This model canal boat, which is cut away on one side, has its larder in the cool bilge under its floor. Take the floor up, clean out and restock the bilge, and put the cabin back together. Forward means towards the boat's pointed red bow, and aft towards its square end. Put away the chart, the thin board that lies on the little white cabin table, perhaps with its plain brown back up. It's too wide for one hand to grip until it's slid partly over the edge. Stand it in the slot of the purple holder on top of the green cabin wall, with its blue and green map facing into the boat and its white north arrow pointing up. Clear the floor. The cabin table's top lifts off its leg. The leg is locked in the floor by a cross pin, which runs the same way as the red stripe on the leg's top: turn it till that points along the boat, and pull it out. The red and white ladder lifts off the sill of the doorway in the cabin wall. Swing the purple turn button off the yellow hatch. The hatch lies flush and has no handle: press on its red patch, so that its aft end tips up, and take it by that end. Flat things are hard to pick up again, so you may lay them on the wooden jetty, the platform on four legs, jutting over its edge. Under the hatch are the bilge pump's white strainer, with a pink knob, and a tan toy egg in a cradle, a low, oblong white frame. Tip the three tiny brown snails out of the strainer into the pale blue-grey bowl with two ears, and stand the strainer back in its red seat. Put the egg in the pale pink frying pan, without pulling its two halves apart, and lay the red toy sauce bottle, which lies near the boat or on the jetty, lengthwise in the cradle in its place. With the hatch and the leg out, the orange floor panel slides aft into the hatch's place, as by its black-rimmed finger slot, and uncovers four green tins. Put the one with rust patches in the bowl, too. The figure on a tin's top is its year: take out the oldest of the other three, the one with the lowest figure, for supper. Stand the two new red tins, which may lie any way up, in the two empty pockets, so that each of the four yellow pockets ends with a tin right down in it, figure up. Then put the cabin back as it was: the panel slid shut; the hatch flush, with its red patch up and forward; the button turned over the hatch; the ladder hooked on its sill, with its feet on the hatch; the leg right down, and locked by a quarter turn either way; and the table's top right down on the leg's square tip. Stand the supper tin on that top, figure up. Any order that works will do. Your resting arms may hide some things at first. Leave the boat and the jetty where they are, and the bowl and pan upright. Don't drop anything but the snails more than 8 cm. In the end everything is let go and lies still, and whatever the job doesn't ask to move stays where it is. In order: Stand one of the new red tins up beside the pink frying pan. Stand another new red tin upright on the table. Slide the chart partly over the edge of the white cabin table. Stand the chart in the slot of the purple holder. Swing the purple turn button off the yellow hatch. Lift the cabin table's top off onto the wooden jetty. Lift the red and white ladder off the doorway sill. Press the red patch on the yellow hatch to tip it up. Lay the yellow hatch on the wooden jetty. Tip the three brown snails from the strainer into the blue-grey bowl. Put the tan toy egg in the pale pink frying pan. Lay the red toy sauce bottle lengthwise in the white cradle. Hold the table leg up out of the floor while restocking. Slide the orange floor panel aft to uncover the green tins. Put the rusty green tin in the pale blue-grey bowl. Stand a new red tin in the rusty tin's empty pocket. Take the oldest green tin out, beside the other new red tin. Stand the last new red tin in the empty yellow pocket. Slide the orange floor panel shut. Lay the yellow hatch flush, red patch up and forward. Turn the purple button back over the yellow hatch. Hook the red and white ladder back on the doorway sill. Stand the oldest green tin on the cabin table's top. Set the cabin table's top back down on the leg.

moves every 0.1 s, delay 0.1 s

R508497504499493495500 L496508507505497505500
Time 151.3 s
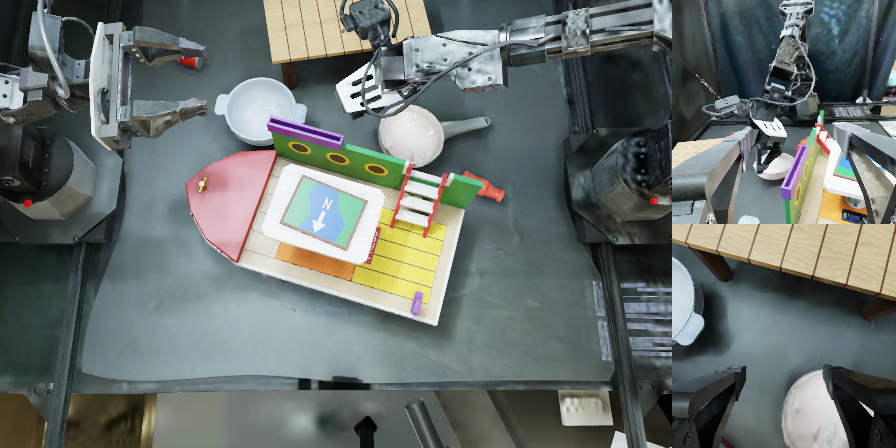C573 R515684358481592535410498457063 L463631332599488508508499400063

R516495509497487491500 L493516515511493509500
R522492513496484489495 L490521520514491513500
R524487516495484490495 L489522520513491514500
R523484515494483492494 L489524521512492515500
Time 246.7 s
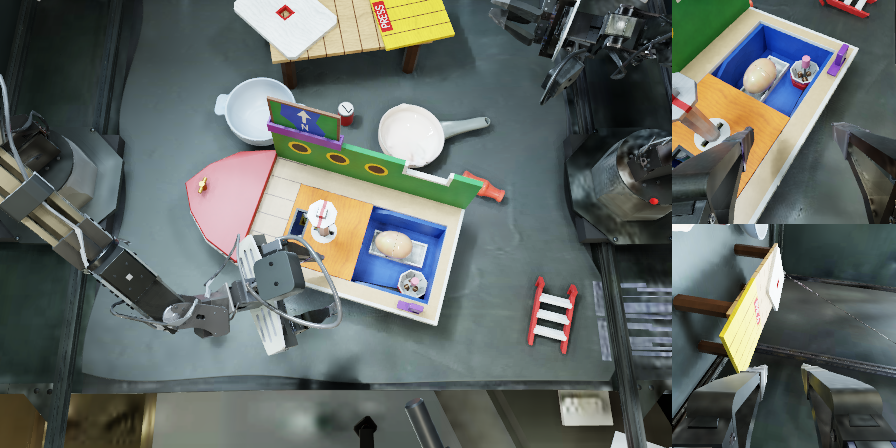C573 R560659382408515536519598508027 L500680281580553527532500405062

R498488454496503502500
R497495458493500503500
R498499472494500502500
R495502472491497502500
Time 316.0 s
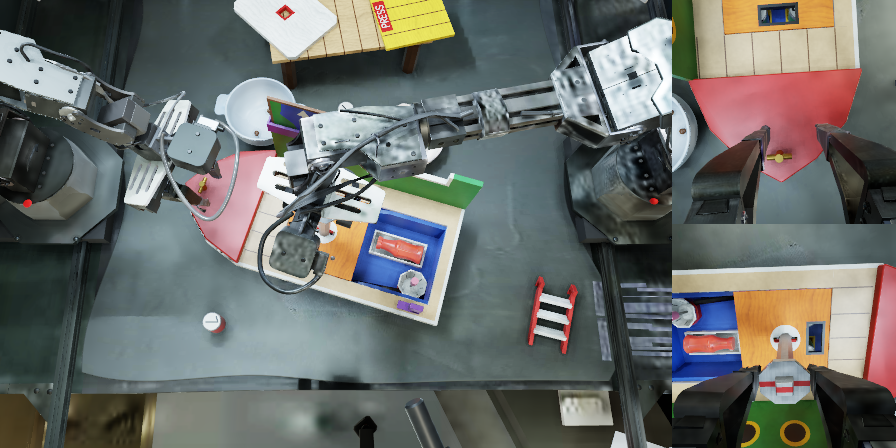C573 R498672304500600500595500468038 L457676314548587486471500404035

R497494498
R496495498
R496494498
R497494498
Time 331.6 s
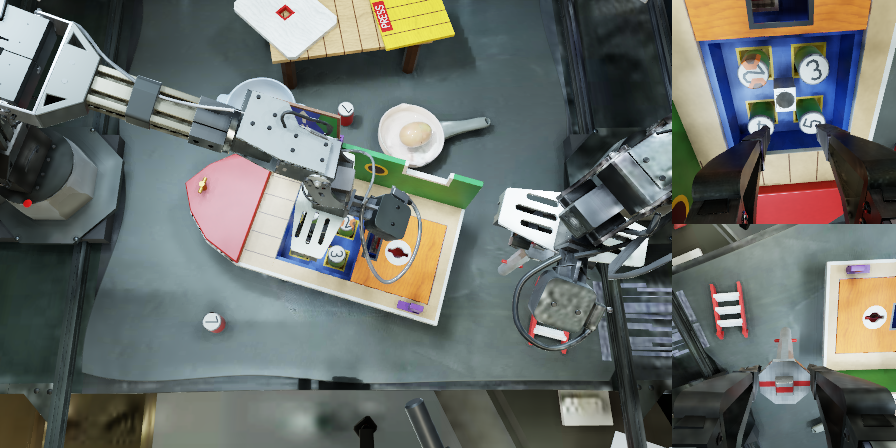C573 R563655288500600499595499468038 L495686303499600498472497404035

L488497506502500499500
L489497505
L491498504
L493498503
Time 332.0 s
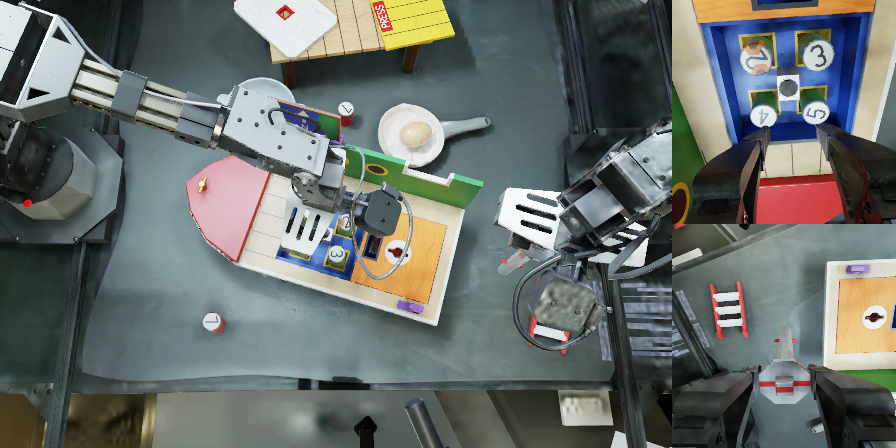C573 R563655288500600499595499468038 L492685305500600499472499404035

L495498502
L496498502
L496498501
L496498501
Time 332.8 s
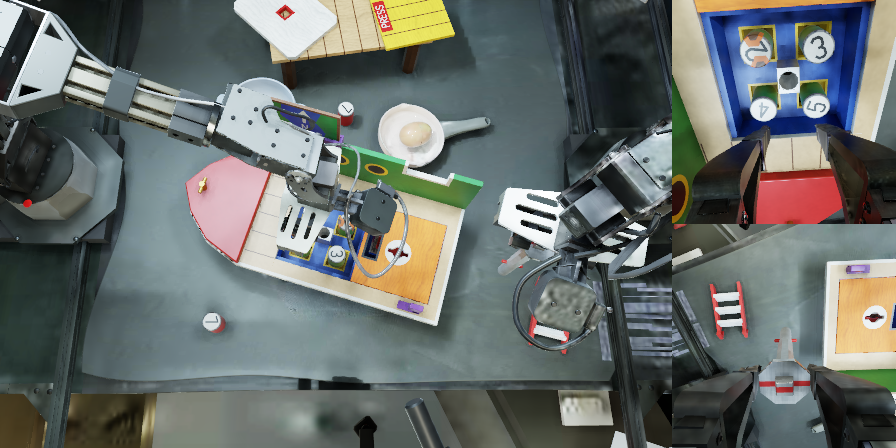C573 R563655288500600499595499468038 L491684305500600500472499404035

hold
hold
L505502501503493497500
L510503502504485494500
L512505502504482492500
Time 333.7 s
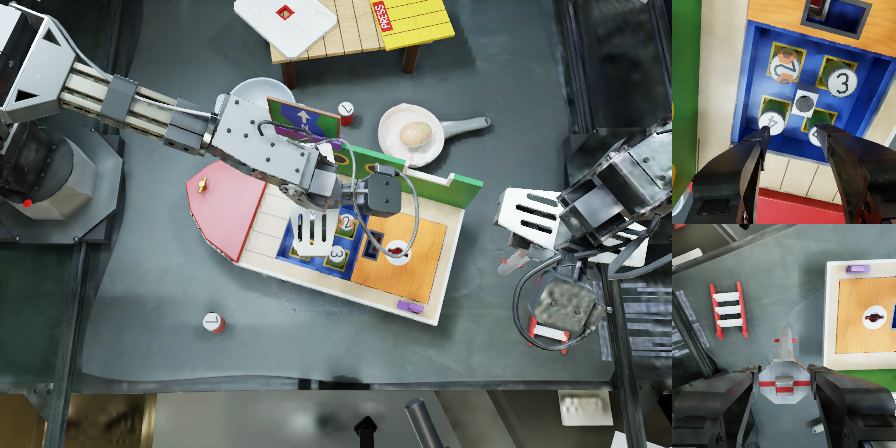C573 R563655288500600499595499468038 L496686306512599508504507400035

L514506503502481490505
L513506503501483490500
L512506502500486492500
L510506502500488493500
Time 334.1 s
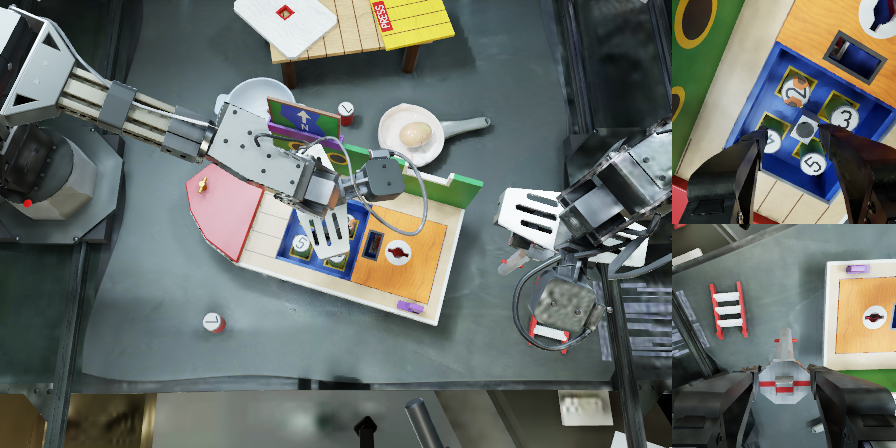C573 R563655288500600499595499468038 L501687307522597513529506404039

L509506502500489494500
L508508502500490494500
L508508502499490494500
L506508502500492496500
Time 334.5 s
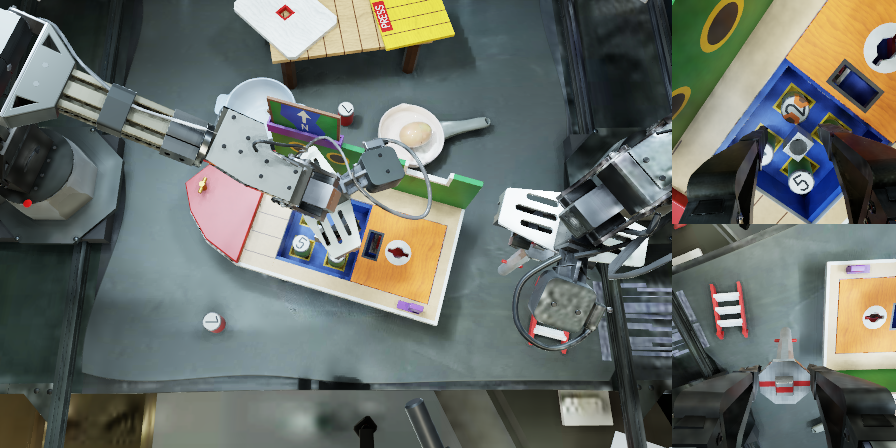C573 R563655288500600499595499468038 L504687308528595515543502410039

L503507501500496499500
L501507501
L500508500
L500508500
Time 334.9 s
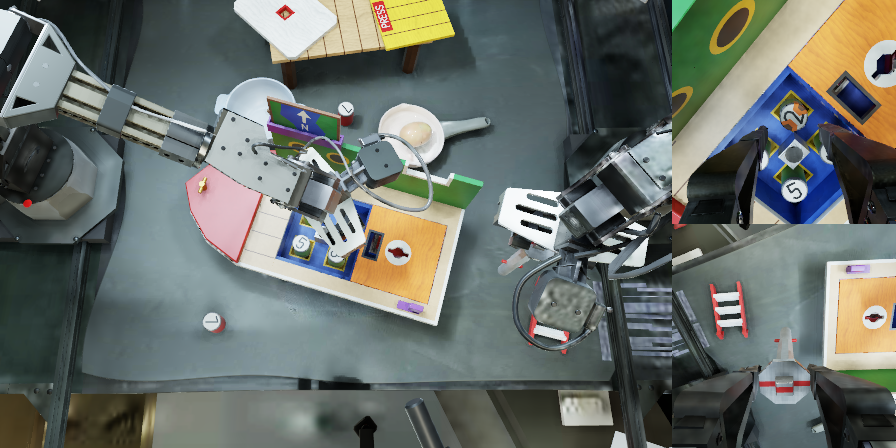C573 R563655288500600499595499468038 L505687308531594516548499412039

L500508500
L500505501
L500503500
L501502500
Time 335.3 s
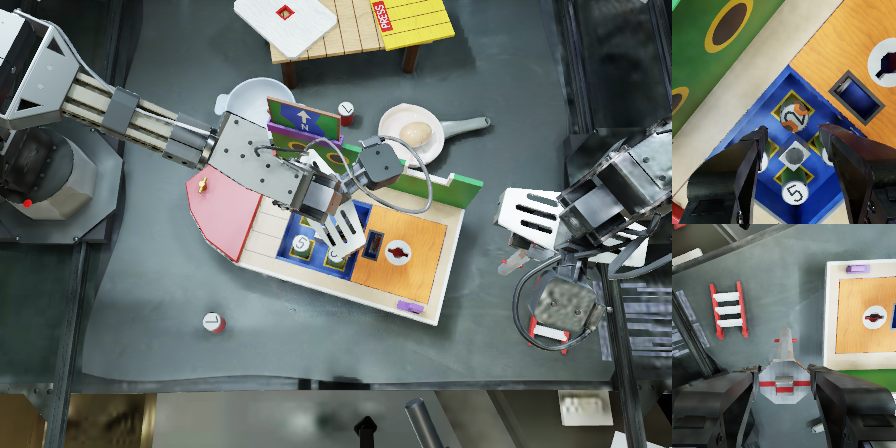C573 R563655288500600499595499468038 L505689308530594516548500412039

hold
hold
hold
hold
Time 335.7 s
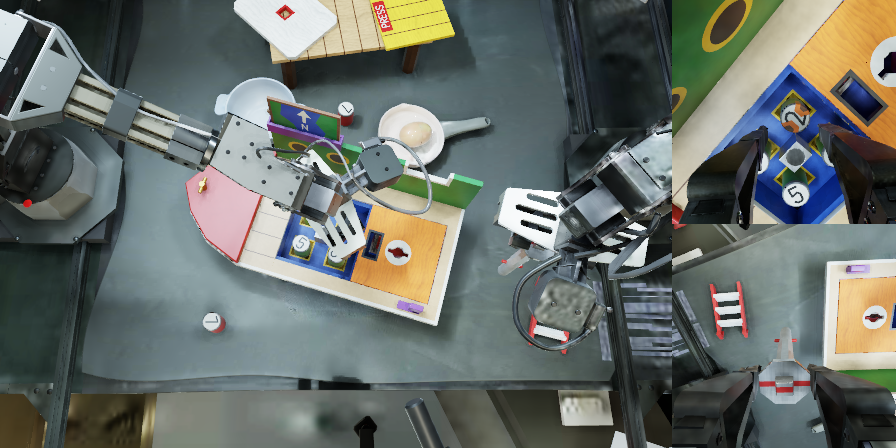C573 R563655288500600499595499468038 L505690308529594516548500412039

L500506500
L501511499
L500513499
L499513500
L498512501
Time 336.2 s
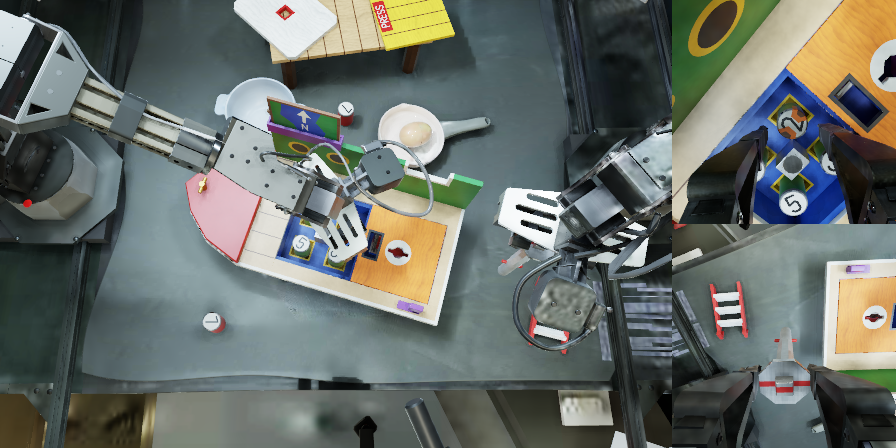C573 R563655288500600499595499468038 L506692308530594516548500412039

L498512502
L498511502
L499510502
L500510503
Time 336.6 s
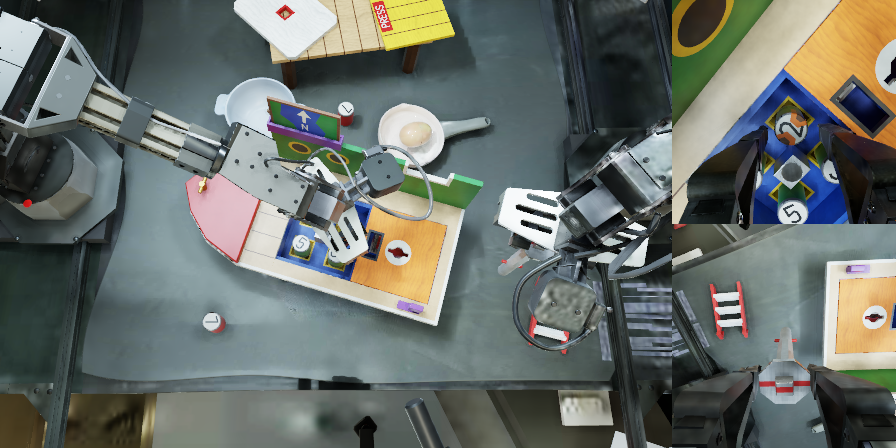C573 R563655288500600499595499468038 L506695308530594516548500412039

L500509503
L500505502
L500502502
L499502502
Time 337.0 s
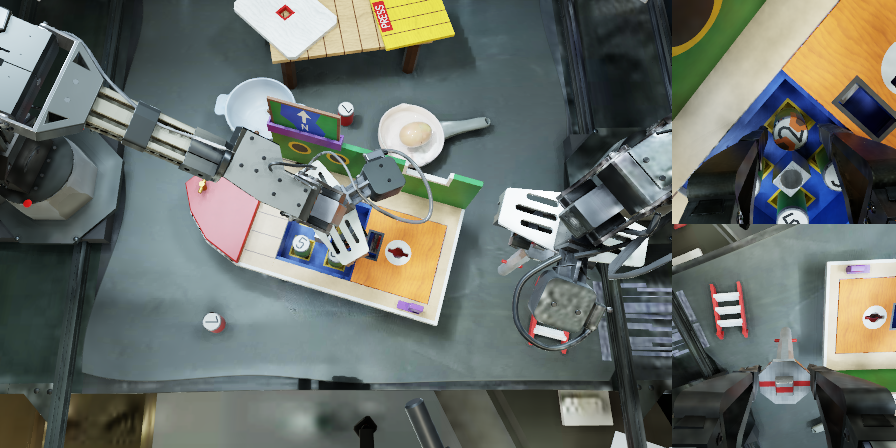C573 R563655288500600499595499468038 L507697308530594516547500412039

L499502502
hold
hold
L500500502
hold
L500500502
L500500502
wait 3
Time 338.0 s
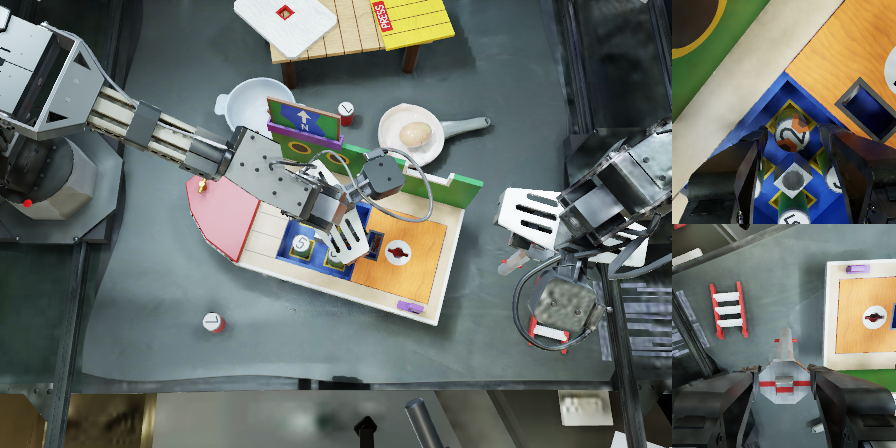C573 R563655288500600499595499468038 L507697308530594516548500412039

L500500500501500499477
L500500500501500499477
L499501500500501500486
L499501499500501500490
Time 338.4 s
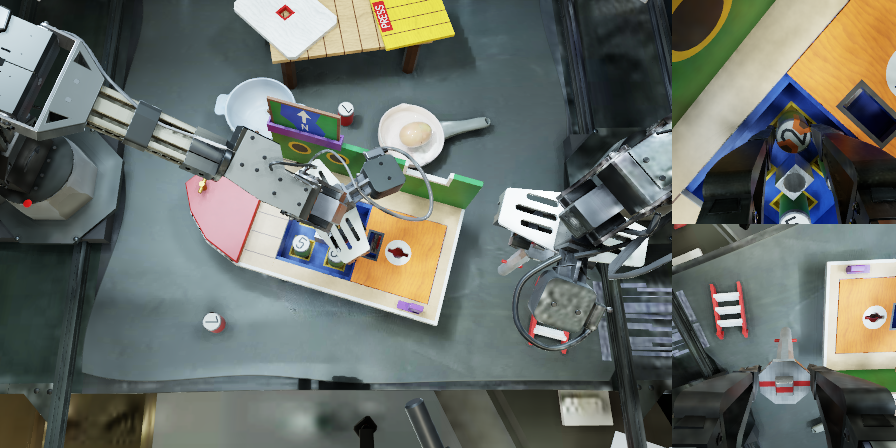C573 R563655288500600499595499468038 L507697308530594517548501412027

L499501499500500500490
L498501499500500500490
L498501499
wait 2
L499501498
L499501498
L498500499
L498501499
L498501499
L498495499
L498489499
L499482498
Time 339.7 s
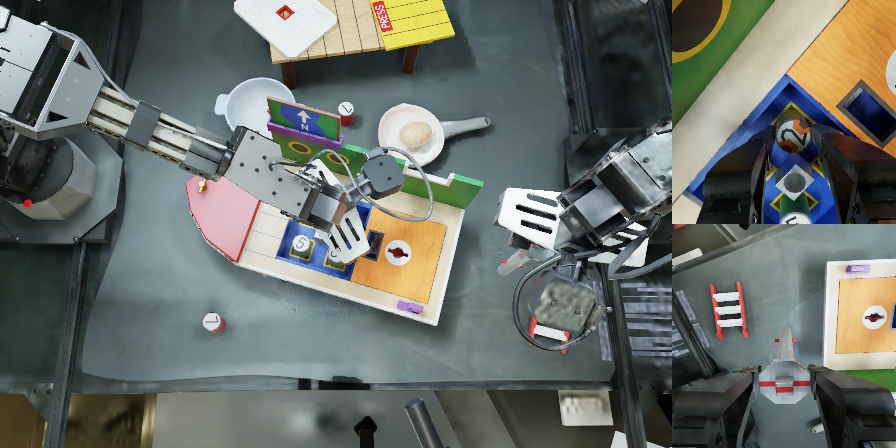C573 R563655288500600499595499468038 L507697308530594517548501412026

L500476498
L499460498
L499446498499501499490
L487451494498508498490
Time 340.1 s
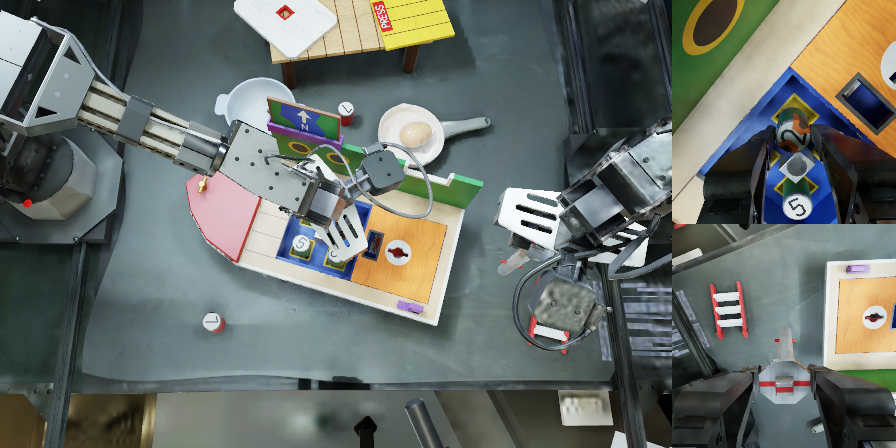C573 R563655288500600499595499468038 L505691309527595517548502412026

L477462491498514498490
L475475491498513498490
L469482489498514499490
L465485488497516499490
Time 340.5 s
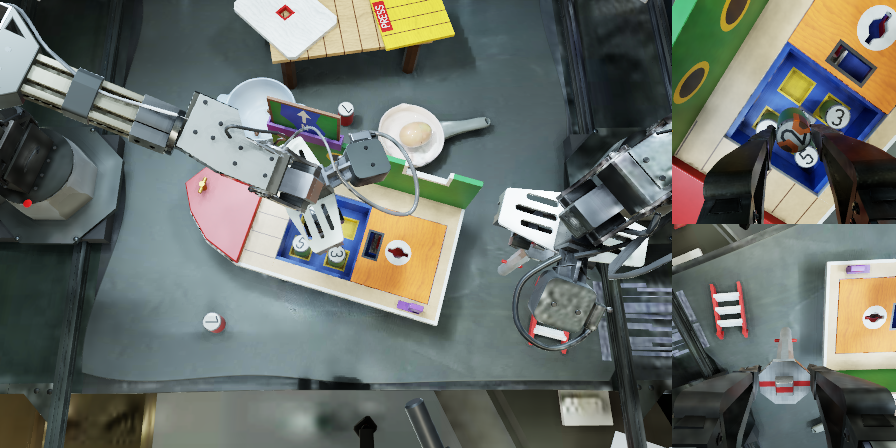C573 R563655288500600499595499468038 L498681307529595512536501407026

L470486489498515498490
L469488494498514497490
L464490498498515497490
L465490500497514497490
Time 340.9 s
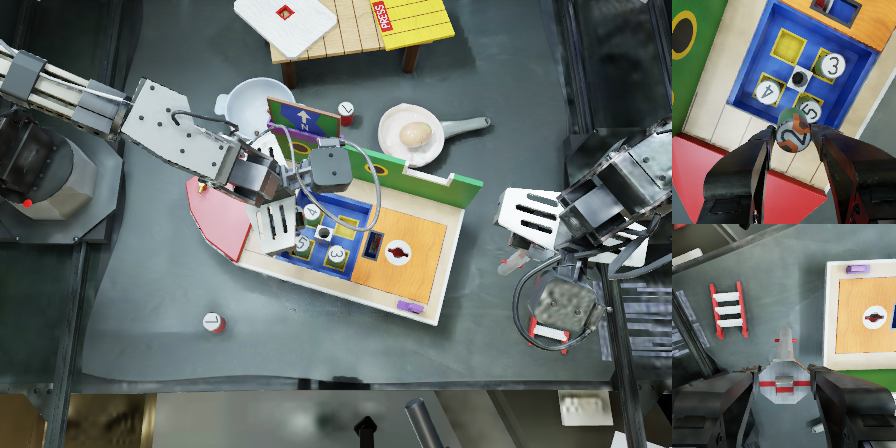C573 R563655288500600499595499468038 L486678305531595505518499402026

L466491507497511496490
L467493515498509495490
L467495522498508495490
L479497516498505496490
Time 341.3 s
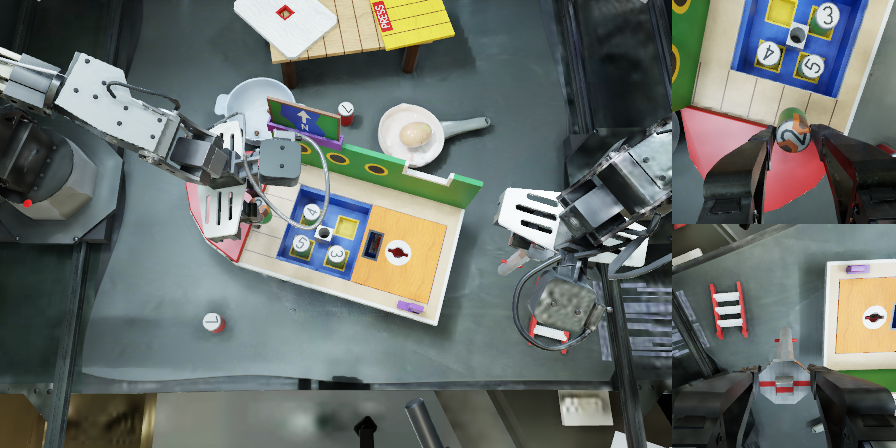C573 R563655288500600499595499468038 L473675308536593498503497400026

L481498519499502496490
L479499523499501495490
L476499530499500493490
L484500521499499495490
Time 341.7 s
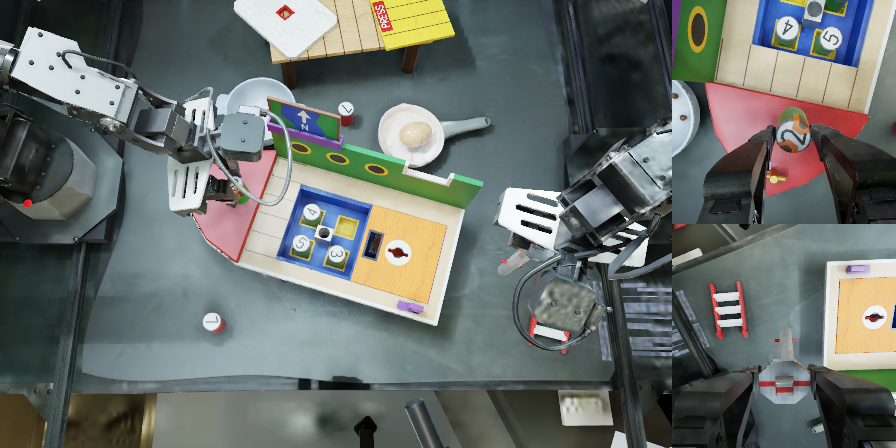C573 R563655288500600499595499468038 L465674316541591496498496400026

L484500522500498495490
L481501524501498494490
L477501532501497492490
L485501522501497494490
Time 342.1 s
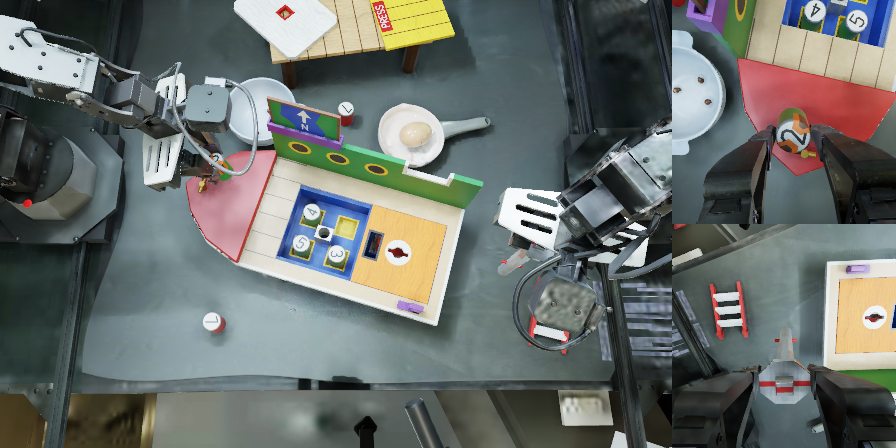C573 R563655288500600499595499468038 L458674324548588497499498400026

L492503525501495498490
L496506529502495500490
L496507540503493501490
L506509539501494504490
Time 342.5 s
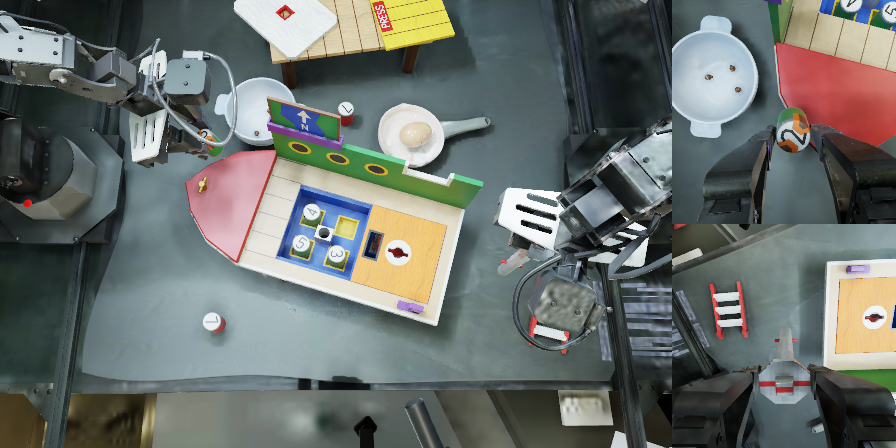C573 R563655288500600499595499468038 L454674335552586503504501400026

L515512535500497508490
L524510534499498509490
L519504523499499506490
L522505522498500505490
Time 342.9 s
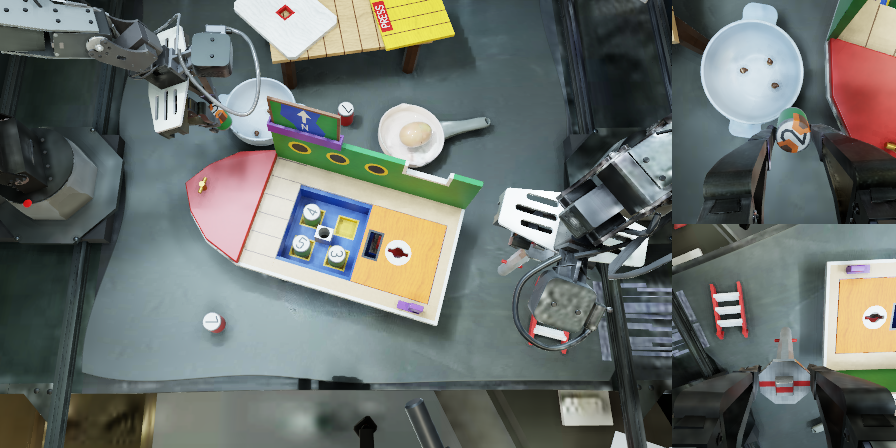C573 R563655288500600499595499468038 L457678347544590506508502400026

L527507524498501506490
L531509530498501507490
L522506521499501504490
L517515514
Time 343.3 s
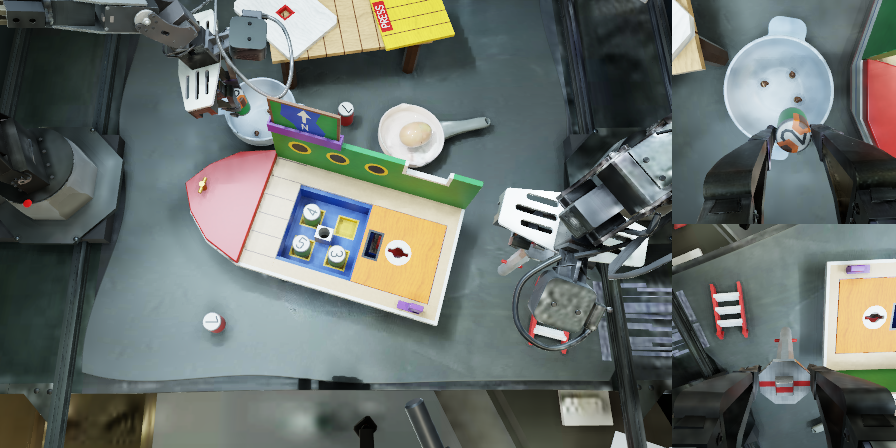C573 R563655288500600499595499468038 L464681355536593504507501400026

L515523509499501501490
L514522508
L511520505
L508518503
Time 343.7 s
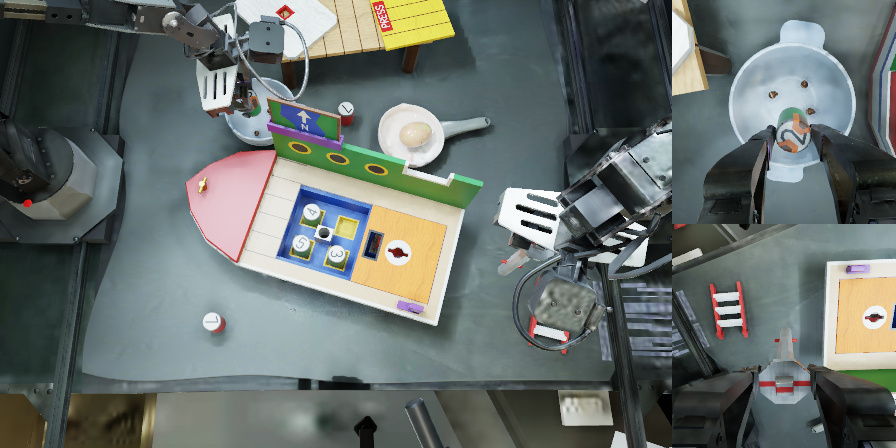C573 R563655288500600499595499468038 L467688358534594502505501400026

L506517501
L503517499
L501515498
L501513498
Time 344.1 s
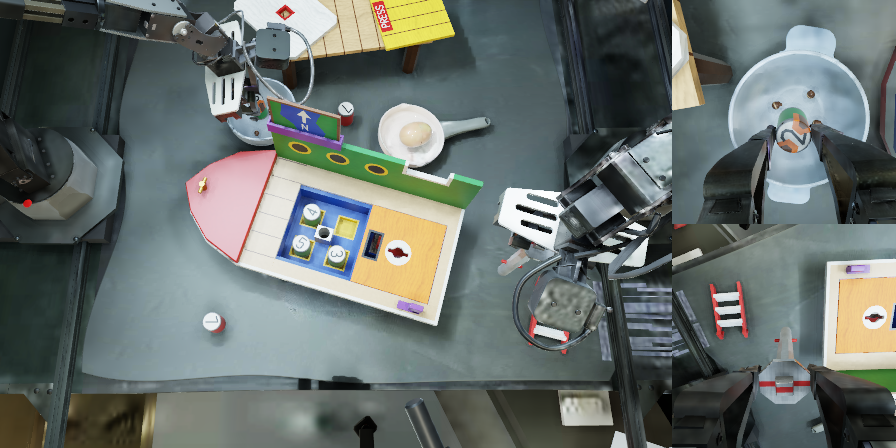C573 R563655288500600499595499468038 L469693359535593503506501400026

L501513497
L500512497
L500512497
L500511497
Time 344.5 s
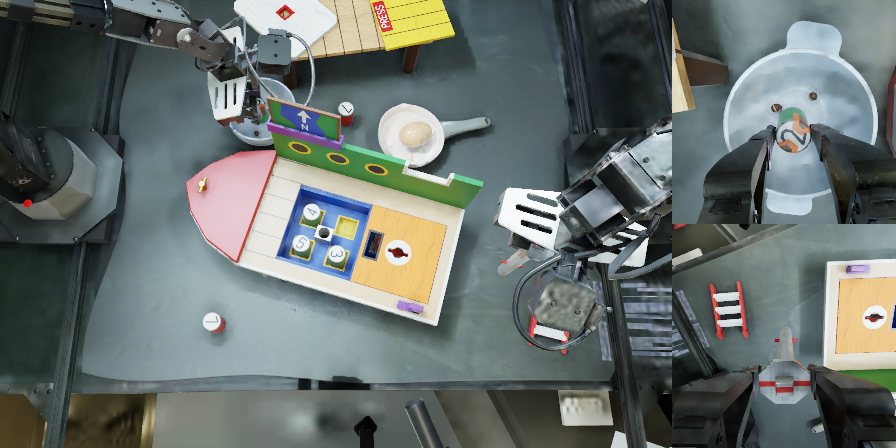C573 R563655288500600499595499468038 L469696359535593503506501400026

L500508498
L500505498
L500504498
L500504498
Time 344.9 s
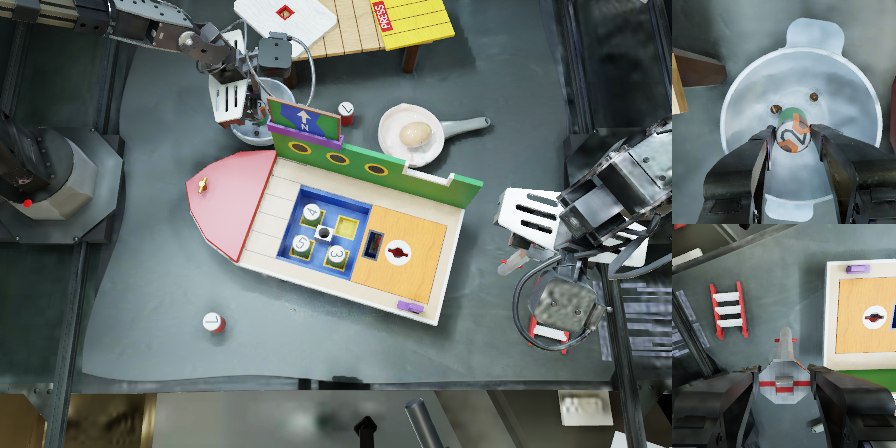C573 R563655288500600499595499468038 L469698359536593503506501400026

L500504497
L500503498
hold
hold
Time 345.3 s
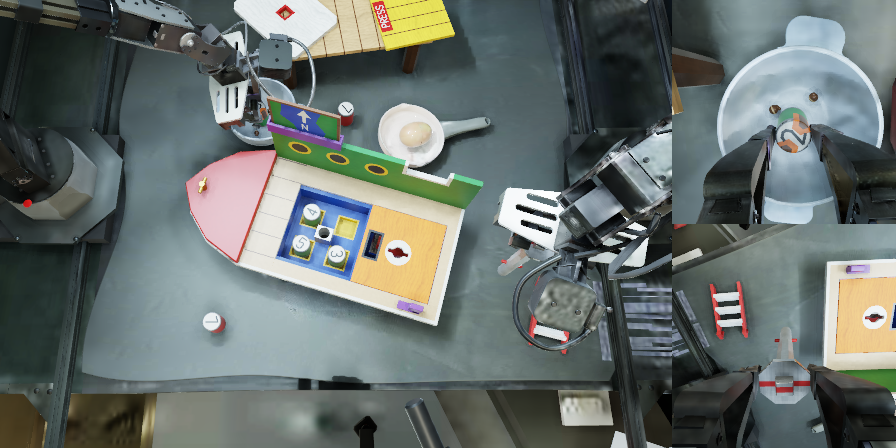C573 R563655288500600499595499468038 L469698359535594503506501400026

hold
hold
L500500499500500500516
L500500499500500500516
L500500499500500500511
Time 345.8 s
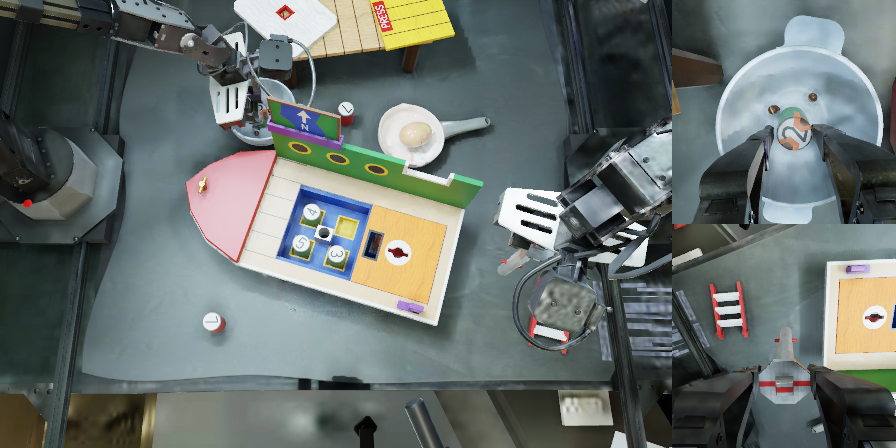C573 R563655288500600499595499468038 L469699359535594503506500400034

hold
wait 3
L500479501
L500459501500498500500
L505445507501491499500
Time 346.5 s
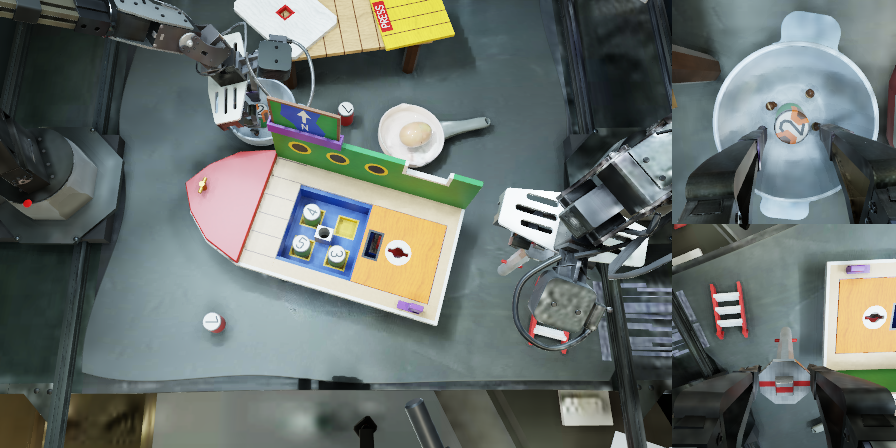C573 R563655288500600499595499468038 L468697358533594502506500400040

L509441514501484499500
L517448516501481499500
L524454516502480500500
L535467512502483500500
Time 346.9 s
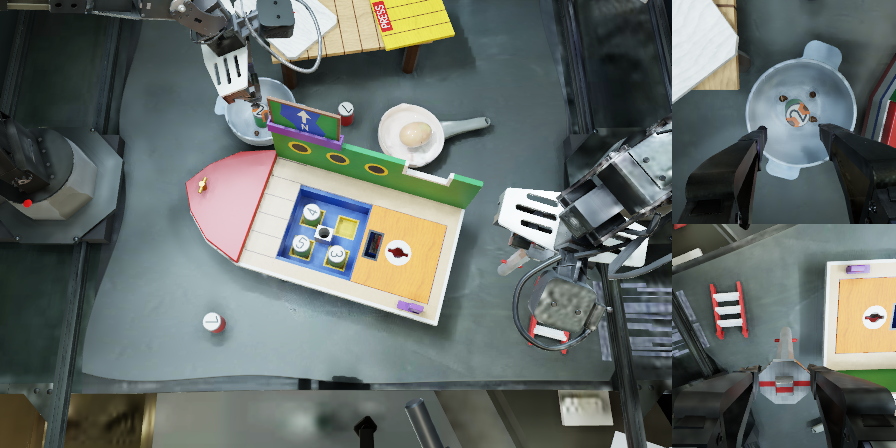C573 R563655288500600499595499468038 L470680361531595507527499404040

L541480509502486500500
L544488507501487500500
L546491506502487499500
L547494505502487499500
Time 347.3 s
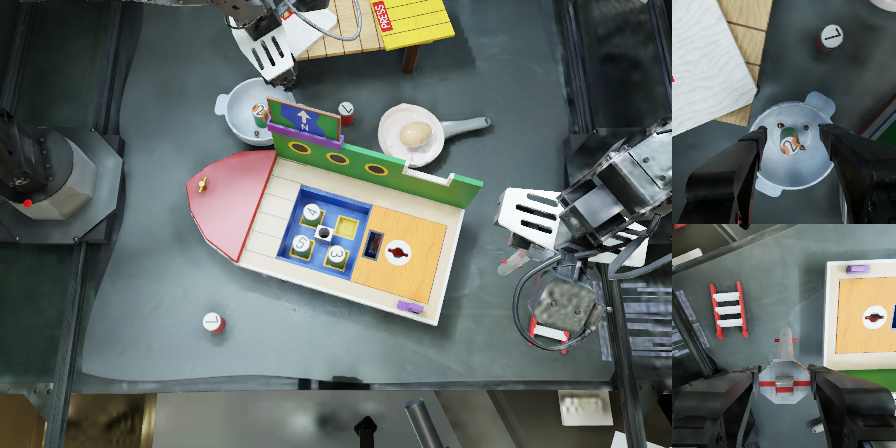C573 R563655288500600499595499468038 L483675364528595514546499411040

L547494505503487498500
L533494504502492498500
L527505501502495498500
L526514499502495497500
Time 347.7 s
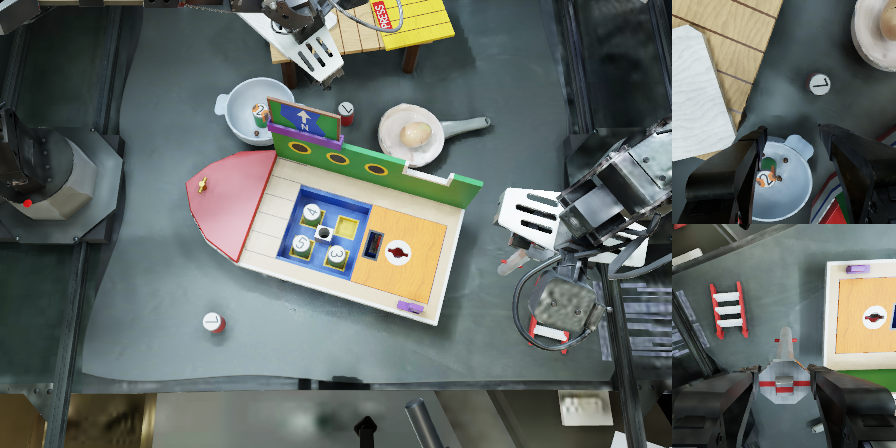C573 R563655288500600499595499468038 L495676364525595518558500418040

L527518496503495497500
L522512496502497497500
L517509497502499497500
L513508499502500497500
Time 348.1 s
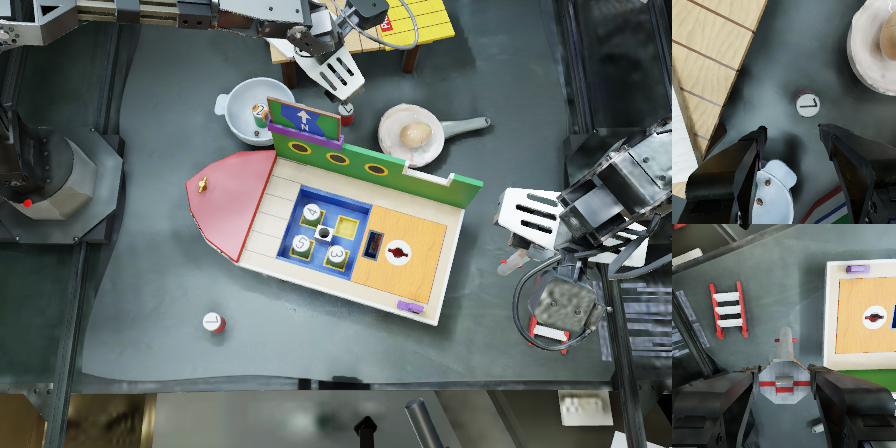C573 R563655288500600499595499468038 L502684362524595520562501422040

L511507499
L509505498
L507504498
L505504499
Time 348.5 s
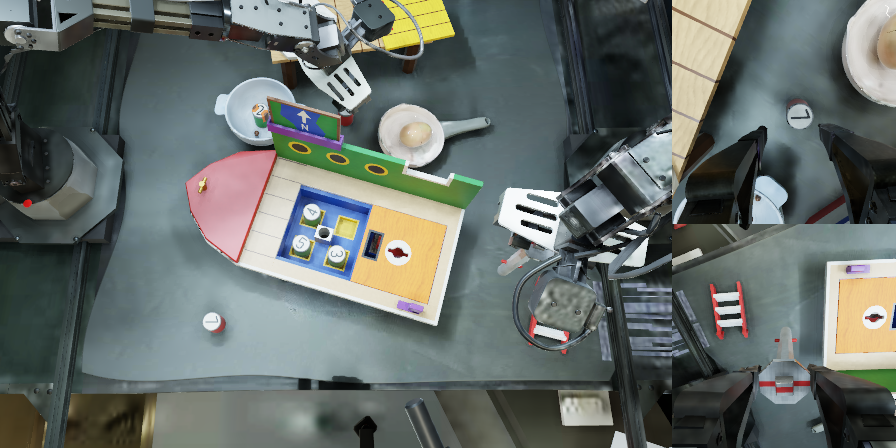C573 R563655288500600499595499468038 L504689361526594521562500422040

L504504500
L503504499
L503504499
L503502499
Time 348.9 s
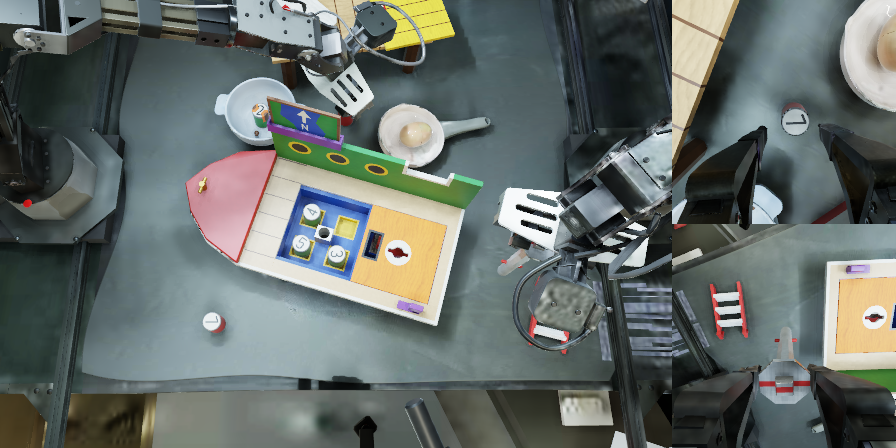C573 R563655288500600499595499468038 L506691361526594521562500422040

hold
L501497501
L501497502
L501496502
L501496501
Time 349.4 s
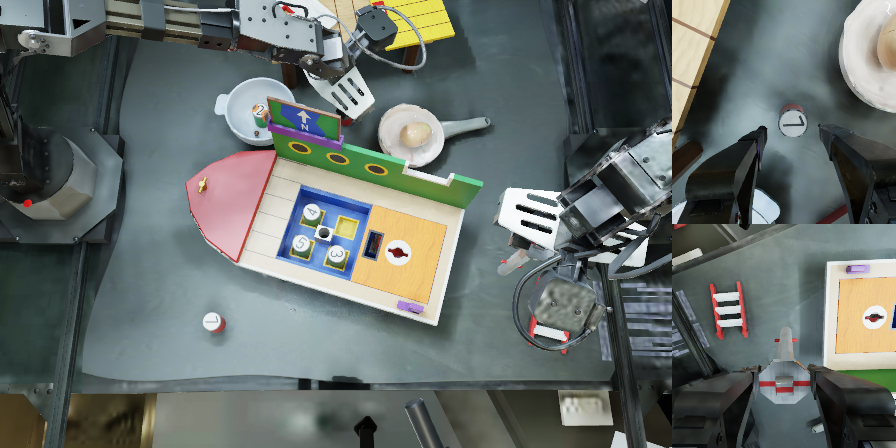C573 R563655288500600499595499468038 L506692360526594521562501422040

L501496501
L501496501
L500498500
L500498500
L501497500
L501497500
L500498500
L500498500
L501497500
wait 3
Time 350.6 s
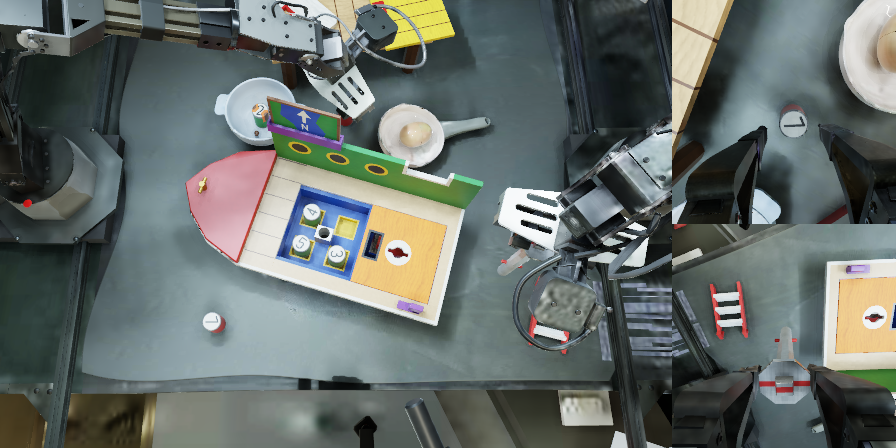C573 R563655288500600499595499468038 L506692361527594522562501422040

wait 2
L500506500
L500512500
L499514500
L498516499
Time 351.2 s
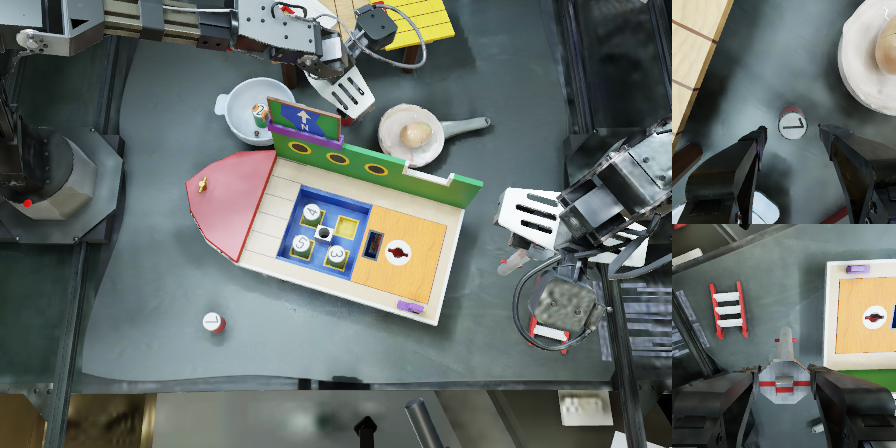C573 R563655288500600499595499468038 L506692361528593522562500422040

L498518499
L498520499
L497521499
L497518499499500503500
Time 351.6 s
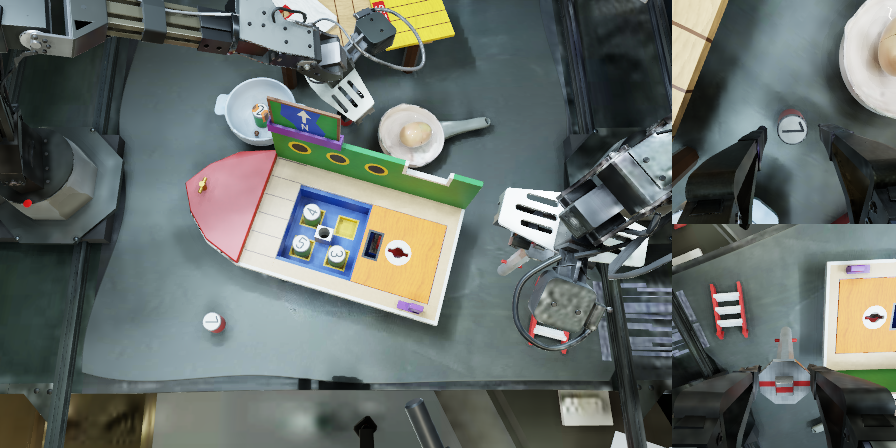C573 R563655288500600499595499468038 L507694361529593522563499422040

L497517499499500503500
L497518499
L497517499
L497514499
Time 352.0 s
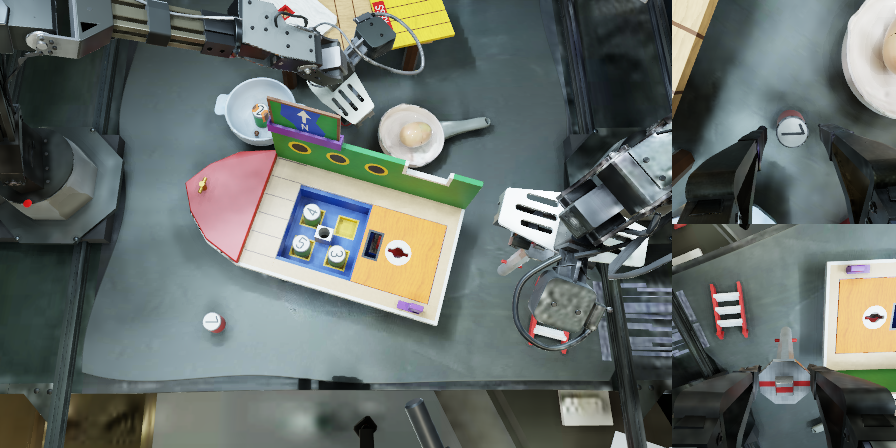C573 R563655288500600499595499468038 L507697361529593522563499422040

L497512499
L497512499
L497512499
L496512499
L497508500
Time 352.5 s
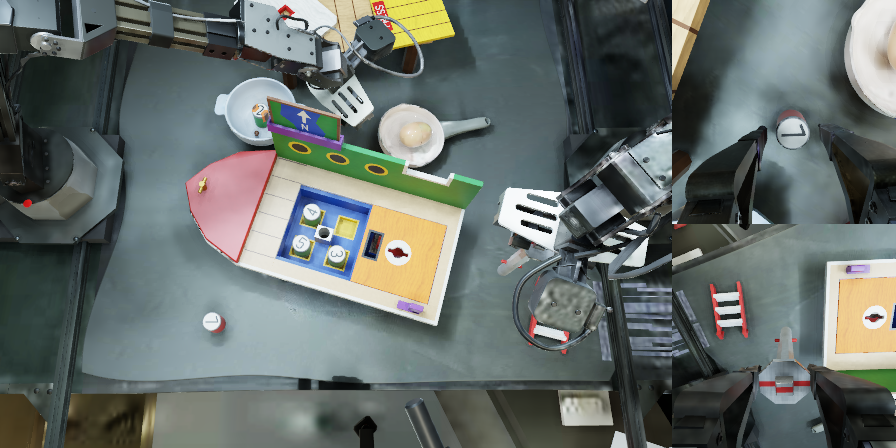C573 R563655288500600499595499468038 L506698360528594522563500422040

L499505500
L499503500
hold
hold
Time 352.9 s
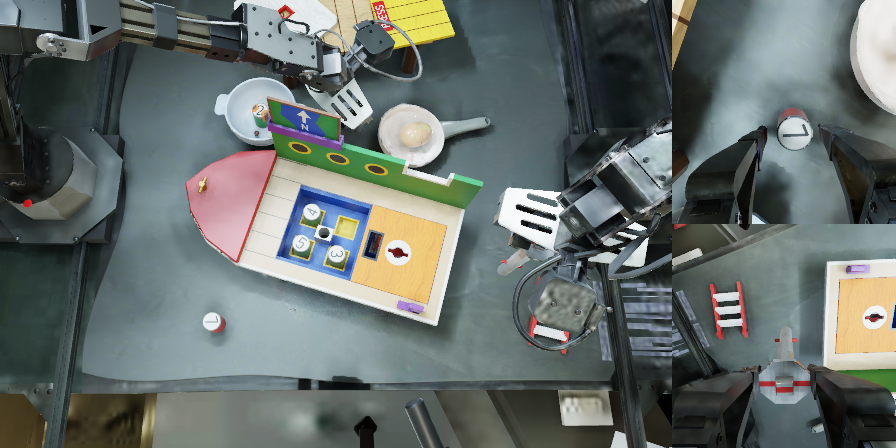C573 R563655288500600499595499468038 L506700360527594521563500422040

L500500500500500500476
L500500500500500500476
L500500500500500500486
L500500500500500500490
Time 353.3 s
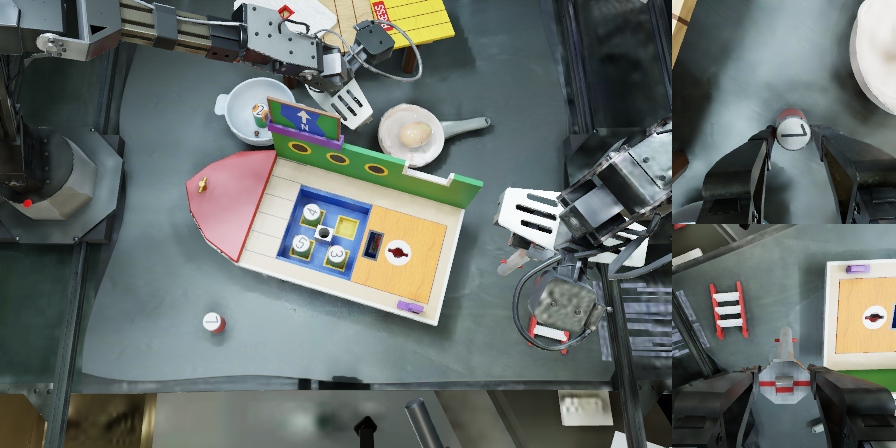C573 R563655288500600499595499468038 L506700360527594521563500422027

L500500500500500500490
L500500500500500500490
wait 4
L502480500
L504460500
L513440499501500493490
L524424498503500485490
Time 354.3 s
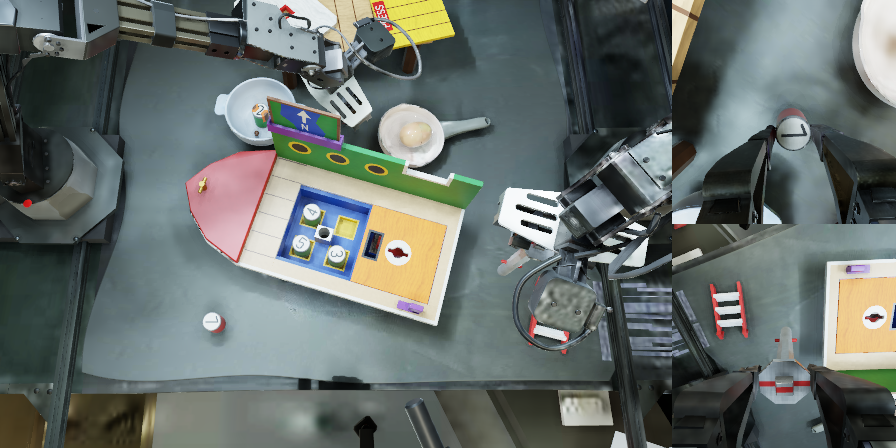C573 R563655288500600499595499468038 L505696360524595521563502422027

L530421496503500480490
L532421495504500478490
L532422496503499477490
L532422496503499476490
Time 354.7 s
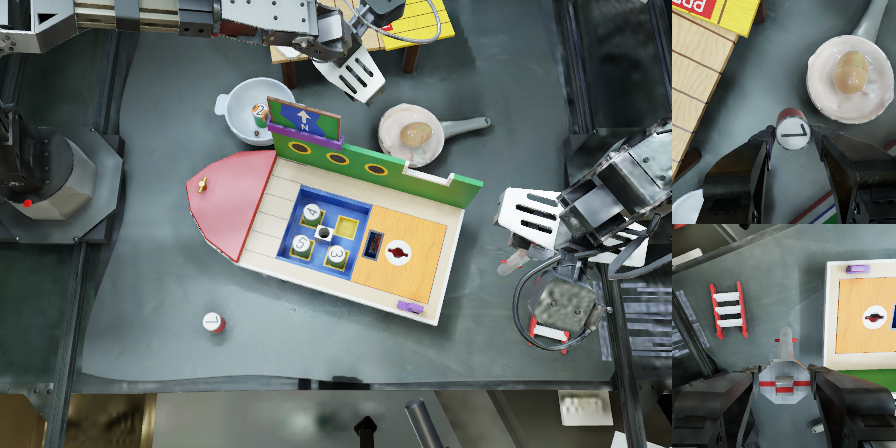C573 R563655288500600499595499468038 L513675359540588524563493422027

L530424487503501477490
L528426477502503479490
L521441466501506484490
L514456461500507489490
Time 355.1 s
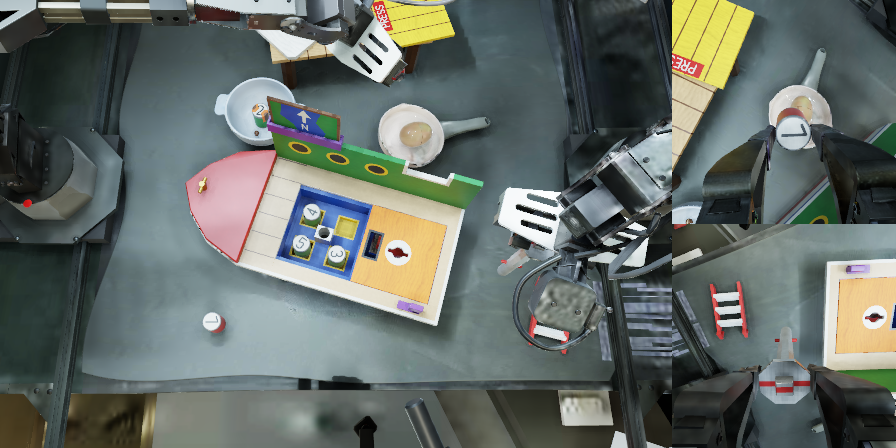C573 R563655288500600499595499468038 L522655354558577525559481421027

L509465460500507492490
L506472473500504493490
L504474473500504494490
L503476468499505495490
